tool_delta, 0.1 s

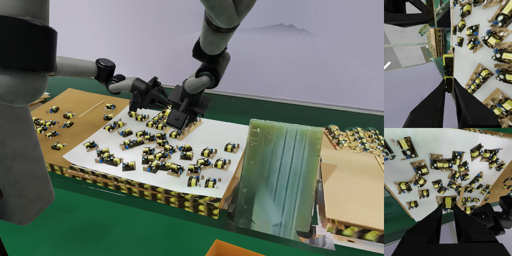R -25 383 733, -21 92 33, -91 -31 27, 23. L -70 396 869, 87 43 -24, -41 90 11, 16. Camera 522, 0 48 88, 100 0 0

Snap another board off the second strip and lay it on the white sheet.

R511464498509500500477 L500500500500500500484
